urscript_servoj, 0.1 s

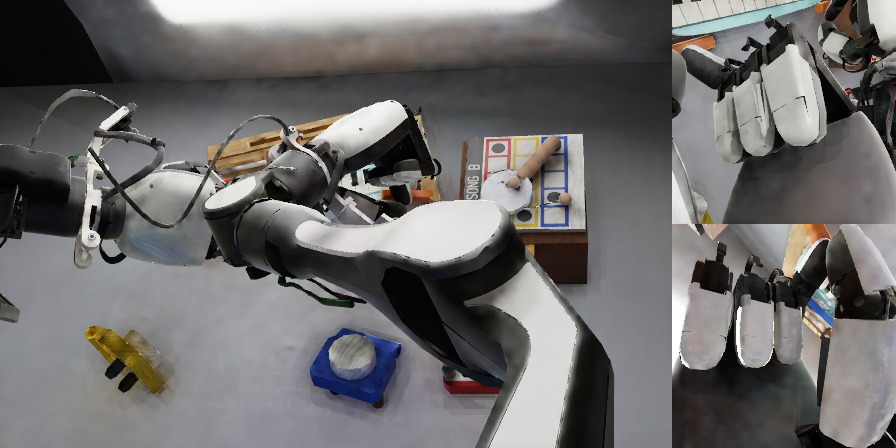R joints -24 -119 108 -84 -73 23, 533 -16 30, 20 14 -97, -95 26 -16, 0, tips 40 86 64, 41 60 70, 22 76 5, 36 77 -8, 48 76 -26. L joints 36 -60 74 -88 33 -133, 485 203 66, 23 20 -95, 9 -98 -18, 0, tips 37 -79 60, 36 -51 62, 23 -70 6, 37 -68 -8, 51 -65 -21. Camera 6 -211 719, 56 29 -77, 20 -96 -22
servoj([-0.4248, -2.0685, 1.8880, -1.4596, -1.2774, 0.4074]) # right
rq_move(254) # right
set_thumb([0.040, 0.086, 0.064]) # right
set_index([0.041, 0.060, 0.070]) # right
set_middle([0.022, 0.076, 0.005]) # right
set_ring([0.036, 0.077, -0.008]) # right
set_little([0.048, 0.076, -0.026]) # right
servoj([0.6270, -1.0491, 1.2842, -1.5340, 0.5818, -2.3134]) # left
rq_move(255) # left
set_thumb([0.037, -0.079, 0.060]) # left
set_index([0.036, -0.051, 0.062]) # left
set_middle([0.023, -0.070, 0.006]) # left
set_ring([0.037, -0.068, -0.008]) # left
set_little([0.051, -0.065, -0.021]) # left

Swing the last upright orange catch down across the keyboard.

servoj([-0.4344, -2.0889, 1.9113, -1.4662, -1.2562, 0.4220]) # right
rq_move(255) # right
